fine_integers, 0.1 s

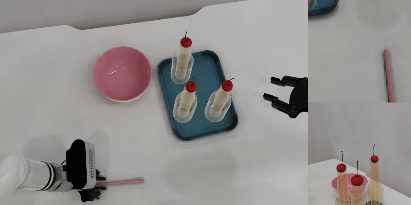R 375 -253 194, 58 75 -31, 79 -61 0, 35. L 268 164 14, -4 -44 -90, -100 9 0, 16. Camera 120 57 1033, 31 -6 -95, -18 -98 0
37451,-25318,19394,-19681,-9645,-14296,3516,26773,16373,1388,18656,-20474,4421,1608

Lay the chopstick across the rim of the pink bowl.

37443,-25319,19377,-19685,-9648,-14289,3404,26786,16415,1169,18683,-20455,4409,400
